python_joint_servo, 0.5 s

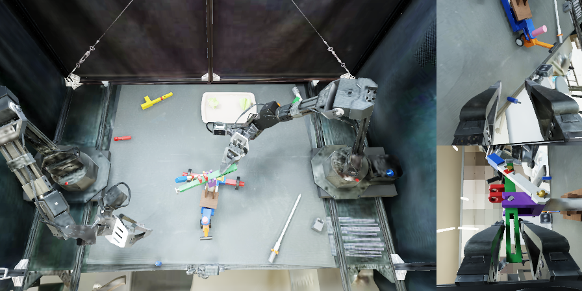R joints -24 19 34 103 82 -56, -47 -33 183, -79 61 0, 0 1 -100, 18. L joints -61 -8 43 53 55 -158, -203 197 132, 15 -67 -73, -48 -69 54, 35. Camera -319 -5 974, 41 -2 -91, -2 -100 2
right.servo_j([-0.417, 0.333, 0.600, 1.790, 1.426, -0.972])
right.gripper.move(0.018)
left.servo_j([-1.070, -0.136, 0.743, 0.930, 0.956, -2.755])
left.gripper.move(0.035)

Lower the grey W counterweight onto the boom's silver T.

right.servo_j([-0.417, 0.334, 0.604, 1.786, 1.424, -0.974])
right.gripper.move(0.000)
left.servo_j([-1.225, 0.318, 0.373, 0.873, 1.284, -2.609])
